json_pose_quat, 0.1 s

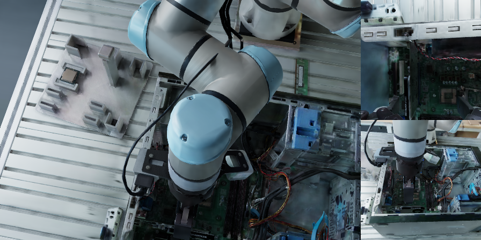R 528 -110 129, 14 0 -99, -99 1 -14, 87. Camera 667 -99 896, -37 -7 -93, -19 98 0
{"arm": {"position": [0.528, -0.110, 0.129], "rotation": [0.050, -0.700, 0.710, -0.049], "gripper": 0.087}}

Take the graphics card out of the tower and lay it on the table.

{"arm": {"position": [0.531, -0.115, 0.124], "rotation": [0.051, -0.705, 0.706, -0.047], "gripper": 0.088}}
